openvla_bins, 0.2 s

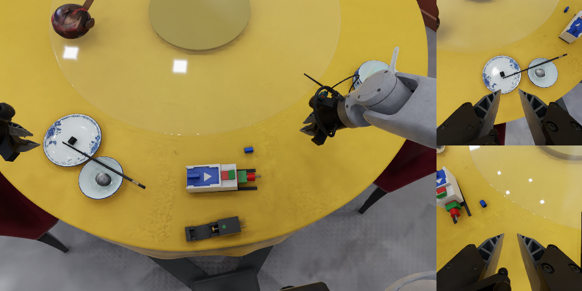R 227 -51 847, -40 14 90, 47 -82 34, 23. L -441 -9 758, 29 12 95, 66 69 -29, 33. Camera 856, 0 -38 -93

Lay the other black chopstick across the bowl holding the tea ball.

170 119 138 127 130 131 75 128 128 128 128 128 128 106
